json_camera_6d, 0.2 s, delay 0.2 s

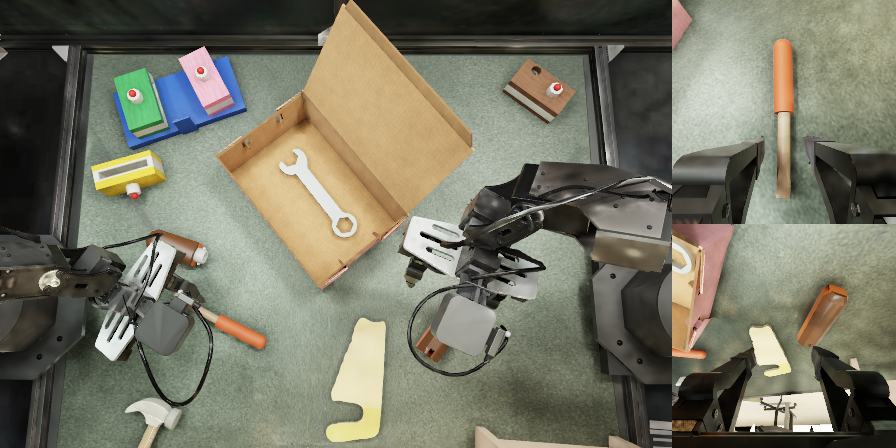R 128 83 589, -20 50 84, 93 37 0, 56. L -205 123 661, 45 37 81, -45 88 -14, 30. Camera 712, 0 -18 -98
{"right": {"position": [0.128, 0.083, 0.589], "rotation": [0.314, -0.784, 0.536, 0.929, 0.371, -0.001], "gripper": 0.056}, "left": {"position": [-0.205, 0.123, 0.661], "rotation": [0.767, 0.304, -0.566, -0.454, 0.880, -0.143], "gripper": 0.030}}

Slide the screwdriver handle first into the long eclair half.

{"right": {"position": [0.153, 0.109, 0.621], "rotation": [0.446, -0.681, 0.580, 0.860, 0.506, -0.067], "gripper": 0.057}, "left": {"position": [-0.205, 0.124, 0.661], "rotation": [0.768, 0.302, -0.565, -0.452, 0.880, -0.145], "gripper": 0.030}}
